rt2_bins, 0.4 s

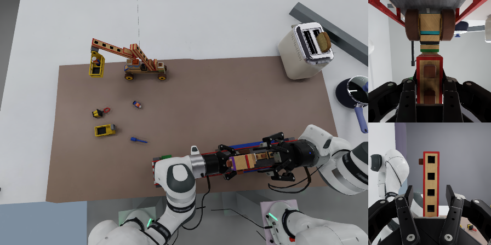R 319 -72 458, -8 95 30, 100 8 0, 56. L 324 -99 246, 9 -98 -15, 100 9 -1, 32. Camera 324 140 934, 23 -2 -97, -5 -100 1

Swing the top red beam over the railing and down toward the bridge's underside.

0 127 147 132 128 128 128 91 128 128 128 128 128 128 255
